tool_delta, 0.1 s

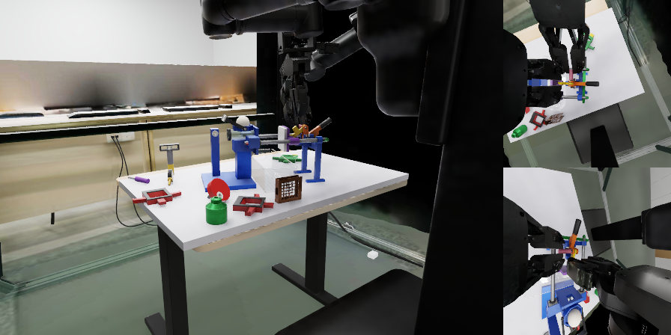R 156 145 1062, 8 75 -66, -97 -9 -23, 12. L 144 102 1016, 7 100 1, 23 -1 -97, 13. Camera 313, 0 26 96, 100 0 0

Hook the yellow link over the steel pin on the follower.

R502500503500500500488 L500500500500500500501
